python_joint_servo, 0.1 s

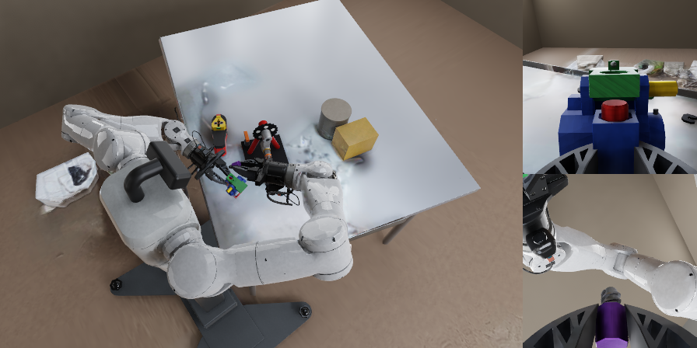R joints 19 -58 -45 -94 -73 7 -77, 268 47 297, -63 77 -11, -72 -52 46, 19. L joints -48 25 87 -119 -38 -16 -44, 253 112 119, 26 -93 -25, -97 -26 -4, 25. Camera -6 -449 1199, 30 41 -86, 81 -59 0
right.servo_j([0.325, -1.017, -0.792, -1.634, -1.279, 0.114, -1.337])
right.gripper.move(0.019)
left.servo_j([-0.830, 0.432, 1.511, -2.070, -0.667, -0.283, -0.763])
left.gripper.move(0.025)

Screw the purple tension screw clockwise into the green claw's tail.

right.servo_j([0.353, -1.043, -0.786, -1.639, -1.338, 0.143, -1.330])
right.gripper.move(0.000)
left.gripper.move(0.000)
